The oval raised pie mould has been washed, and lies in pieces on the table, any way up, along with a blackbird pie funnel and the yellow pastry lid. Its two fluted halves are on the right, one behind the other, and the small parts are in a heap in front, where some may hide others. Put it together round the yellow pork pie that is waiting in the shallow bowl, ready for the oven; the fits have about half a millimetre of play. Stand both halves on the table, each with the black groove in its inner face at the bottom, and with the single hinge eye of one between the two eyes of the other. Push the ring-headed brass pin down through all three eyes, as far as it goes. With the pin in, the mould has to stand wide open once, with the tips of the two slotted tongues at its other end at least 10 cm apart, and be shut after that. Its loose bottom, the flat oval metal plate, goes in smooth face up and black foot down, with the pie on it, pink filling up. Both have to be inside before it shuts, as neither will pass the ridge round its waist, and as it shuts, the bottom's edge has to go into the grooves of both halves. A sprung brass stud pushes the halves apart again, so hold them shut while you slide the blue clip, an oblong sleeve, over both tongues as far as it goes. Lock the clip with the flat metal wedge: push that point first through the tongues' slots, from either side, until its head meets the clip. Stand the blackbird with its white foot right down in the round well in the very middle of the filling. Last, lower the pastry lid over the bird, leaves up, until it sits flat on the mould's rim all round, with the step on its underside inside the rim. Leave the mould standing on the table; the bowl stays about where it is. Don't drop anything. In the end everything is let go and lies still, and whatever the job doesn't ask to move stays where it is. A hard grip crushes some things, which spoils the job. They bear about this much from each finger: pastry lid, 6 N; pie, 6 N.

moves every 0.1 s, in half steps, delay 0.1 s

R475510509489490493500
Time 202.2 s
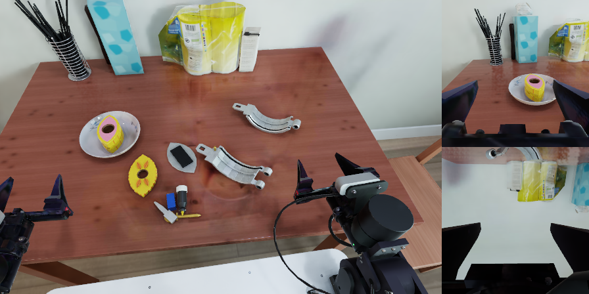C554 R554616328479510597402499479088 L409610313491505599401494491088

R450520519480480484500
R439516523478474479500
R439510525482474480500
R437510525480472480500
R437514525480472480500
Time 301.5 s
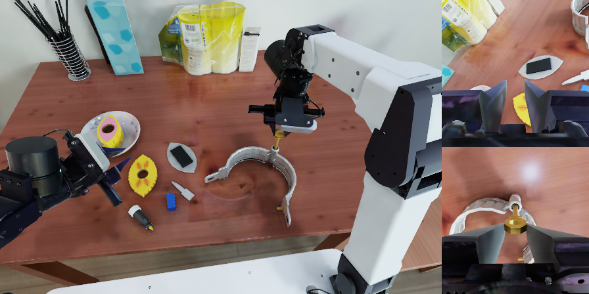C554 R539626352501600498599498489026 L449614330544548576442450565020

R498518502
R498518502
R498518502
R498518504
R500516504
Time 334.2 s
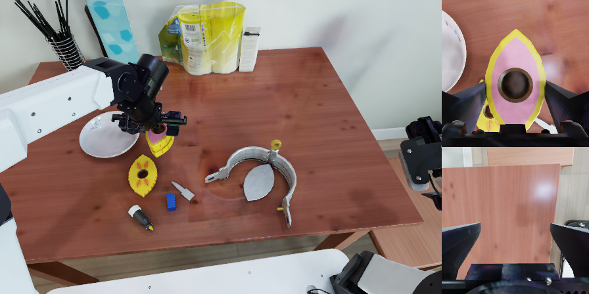C554 R602613317514595529511528405088 L463626355503593536401499512064

L551500480498510500500
L544504481498508500500
L549506479500508502500
L570504472500512502500
L551504480500510502500
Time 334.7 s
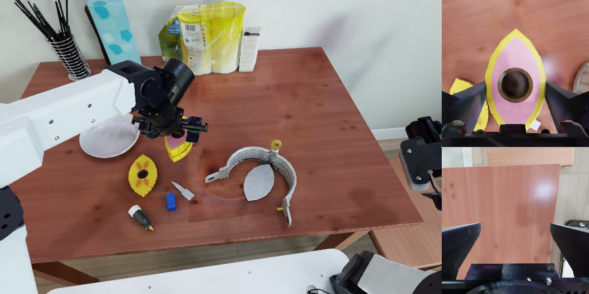C554 R602613317514595529511528405088 L479625349508593535402500522064

L544504483500508502500
L548506481500508504500
L567508473500512502500
L549508477498510502500
L544508481498508502500
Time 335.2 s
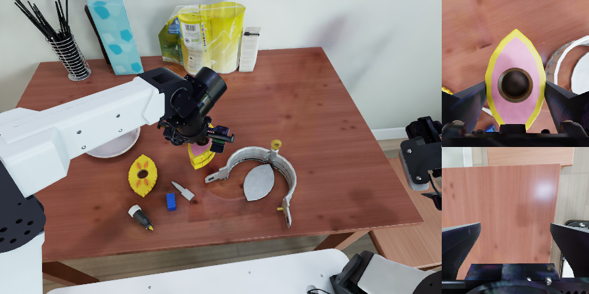C554 R602613317514595529511528405088 L492626344511593534405500531064

L548508481500508502500
L568510471500514502500
L549508477498510502500
L544510481498508502500
L550510481500508504500
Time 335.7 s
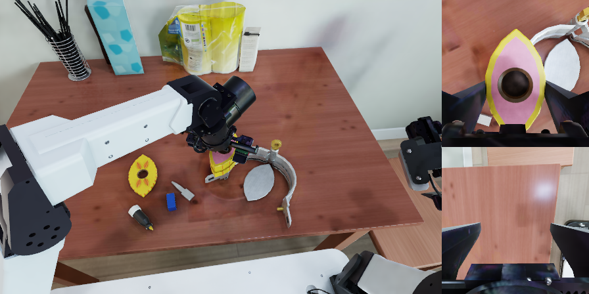C554 R602613317514595529511528405088 L504626340514593533408501538064

L567514473500512504500
L547512475500510502500
L543512479500510502500
L550512483500510502500
L565514475500512502500
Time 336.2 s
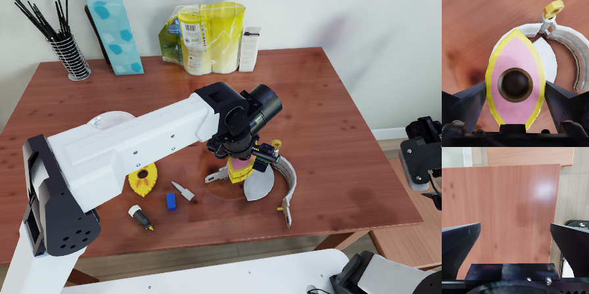C554 R602613317514595529511528405088 L517627336517593532411501546064

L543516475498510504500
L523532489498506504500
L514544504
L515546506
L511542505
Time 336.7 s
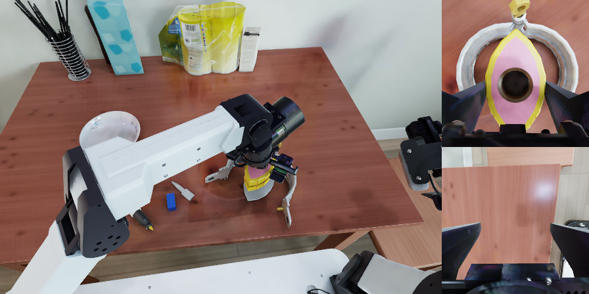C554 R602613317514595529511528405088 L525633332518594529414501551064

L508534505
L505530507
L503528506
L501526506
L501526506
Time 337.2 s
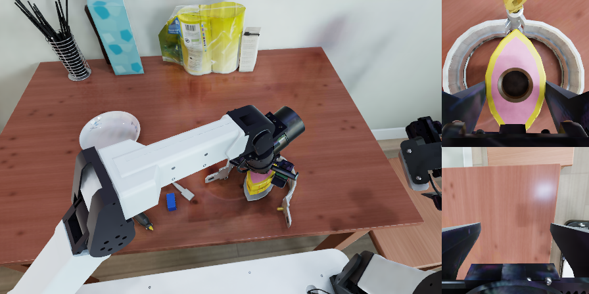C554 R602613317514595529511528405088 L527638332518594530414501551064

L501524506
L501524506
L500520504
L498514504
L498510504
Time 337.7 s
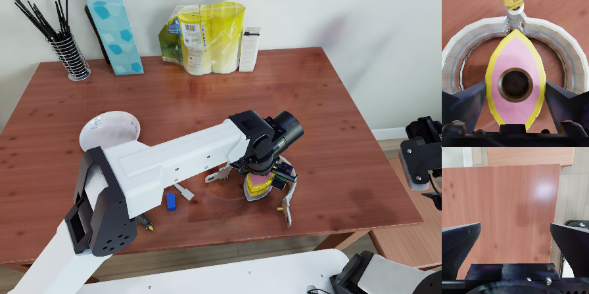C554 R602613317514595529511528405088 L527641333518594530414501551064

L498508504
L500508502
L500508502
L498508502
L500504502
hold
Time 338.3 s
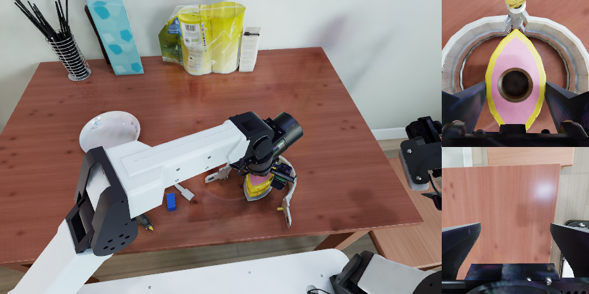C554 R602613317514595529511528405088 L527642333518594530414500551064

hold
hold
hold
L498506498502502502500
L498510498
L502512500
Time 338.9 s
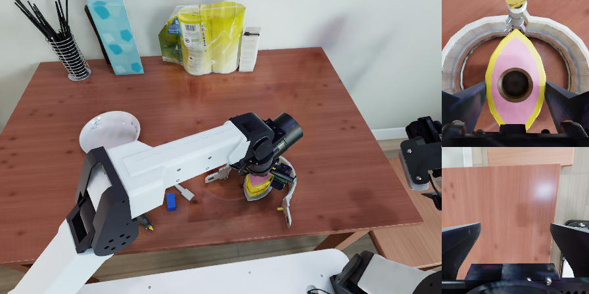C554 R602613317514595529511528405088 L526643333516594530414499551064

L506510505
L506512505
L502514504
L500514502500500502500
L500512502
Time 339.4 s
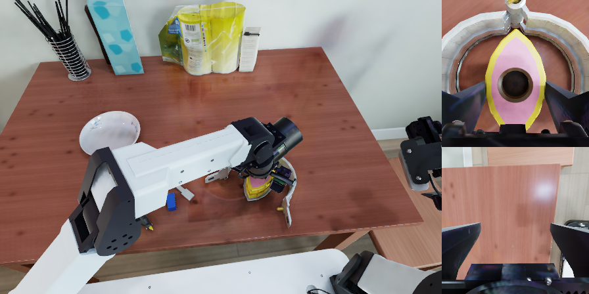C554 R602613317514595529511528405088 L527646333517594531414499551064

L500506502
L498504500
L498506500
L498506500
L498506500
L496504500
L496504500
L498504500
L498504500
L498504500
L498504500
L498504500
L498504500
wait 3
L498502498500500500522
L500500498500500500522
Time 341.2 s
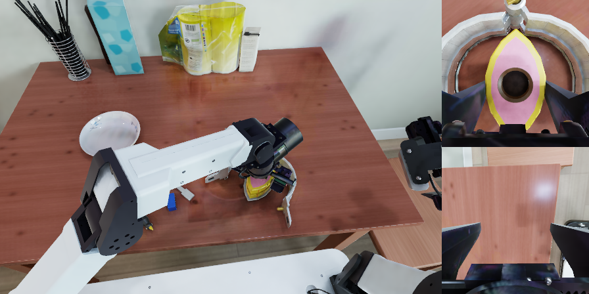C554 R602613317514595529511528405088 L527647334516594531414498551072

L504494498500500498513
L506490499
R470508501498500504475 L501476492
R439516501495498506475 L498458486
R426520500493500507485 L494444481
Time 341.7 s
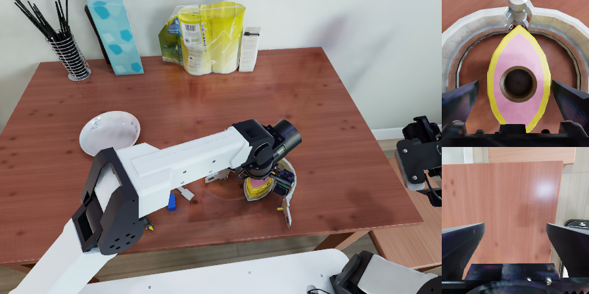C554 R597614318512595530513528405064 L526646333514594530414497551085

R448516496493504505500 L500450486
R448516496493504505500 L479460486
R438518497493502505500 L456466483
R428520496493502507500 L447456486503500494500
R450516496493504505500 L468460494503500492500
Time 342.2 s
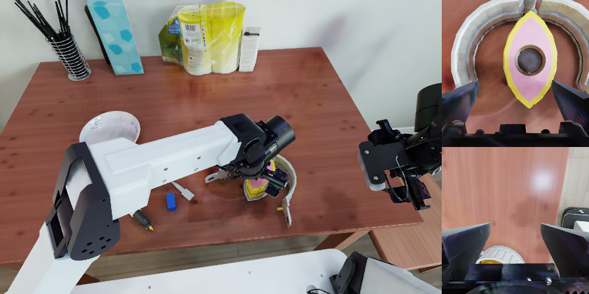C554 R581618318507596526514524404063 L517639330513594530414496551085

R450516496493504505500 L465466492503500492500
R438518497493502505500 L449472486
R426522498493502505500 L435466487501502494500
R450516498494504503500 L458468493501502492500
R450516498494506503500 L459470491501502494500
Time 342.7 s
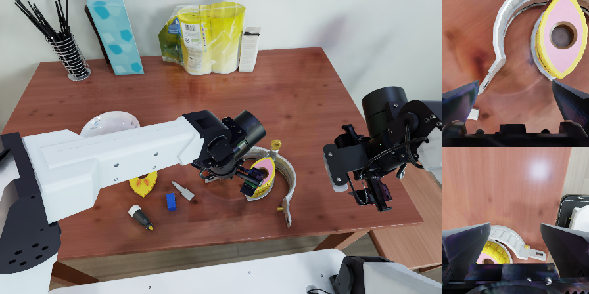C554 R567622318502598521514520403063 L504635328513594531413496550085

R440516499495504506500 L449472486501502494500
R428520500495502508500 L435466487501502494500
R447514502495504506500 L457470491501502492500
R447514504495504506500 L457472489501502492500
R435516503495502506500 L447474484501504494500
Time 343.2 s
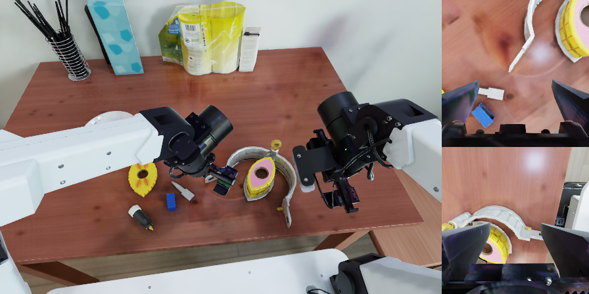C554 R553625317499599516514516402063 L490632326514594530414496550085

R425518504495500508500 L435468487503502494500
R445512504497502506500 L457472491503502494500
R443512504497502506500 L457474489501502494500
R433516505495502508500 L447474486501504494500
R421518503495502509500 L433470484501502494500
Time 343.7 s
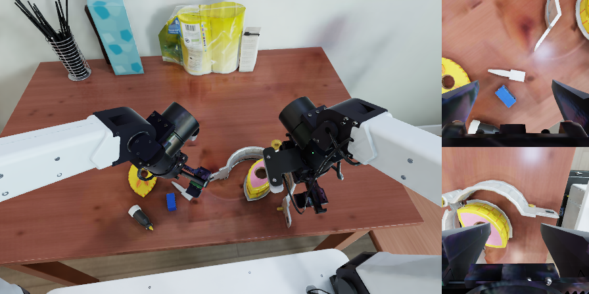C554 R538629318495599512516512402063 L475628324513594531413496550085

R441512503497502508500 L455474487501504494500
R441512503497502508500 L455476485501504494500
R433516503495500508500 L445476484501504494500
R419520503493500509500 L433470484
R441514503495500508500 L455476487
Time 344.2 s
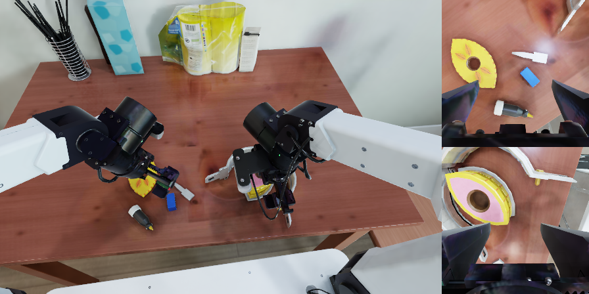C554 R523633318490599508517509402063 L459624322514594531413496550085

R441512503495500506500 L455478485
R434514501495500506500 L445476484501504494500
R420520499493500507500 L434472482
R441514501495500508500 L455478485
R441514501495500508500 L457478485500504496500
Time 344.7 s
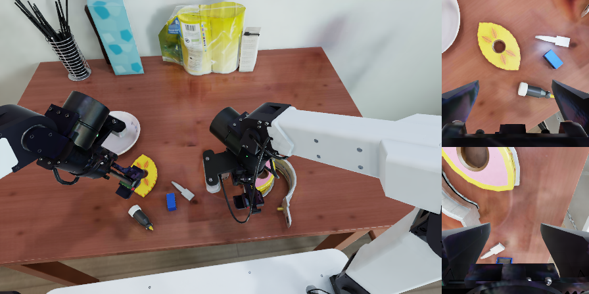C554 R508637319486599504518506402063 L445620320514594531413496549085

R433516503495500508500 L447476484501504494500
R420522499493498507500 L436472483503504494500
R442516500495500506500 L458478483503506494500
R442516500495500508500 L459478485502506496500
R433516503493500507500 L449476484501506494500
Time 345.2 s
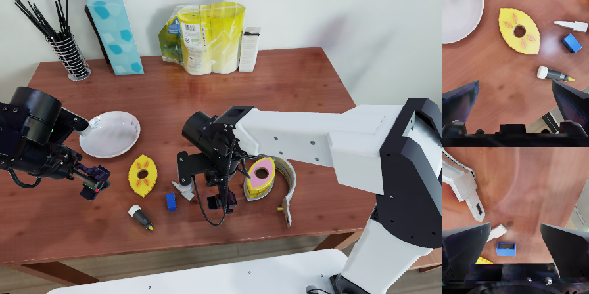C554 R494640319482598500519504402063 L431617317514594530413497549085

R423520501493498507500 L439472483503504494500
R442516500495500506500 L459476485505506494500
R452514499495500506500 L469478488505506494500
R456514499496500504500 L473480491505506494500
R458514499496500504500 L475480491505504494500
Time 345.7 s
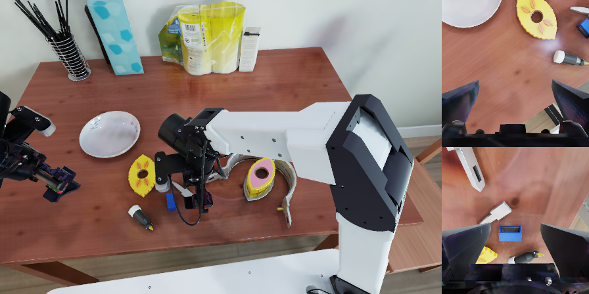C554 R481643319477597496520501402063 L417614315514595530413497549085

R466512498496500504500 L483482492505506494500
R472510499 L489482495505506494500
R476510499 L494484495505504494500
R478510498496500502500 L496486496505504494500
R480510498 L498486496505502494500
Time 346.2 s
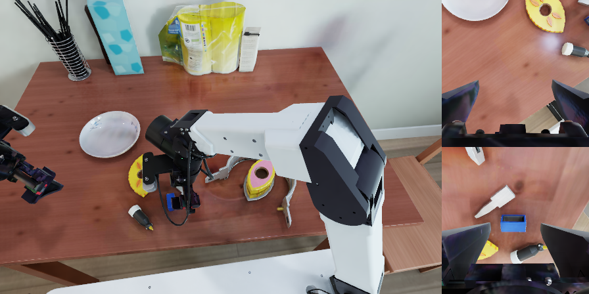C554 R475644320476597495521500402063 L411613314514595529413497550085

R482510498 L498486498505502494500
R484510496498498502500 L498486498505502494500
R488508497 L502486498505504494500
R492506499 L508488499505504494500
R494506499 L510490499505504494500
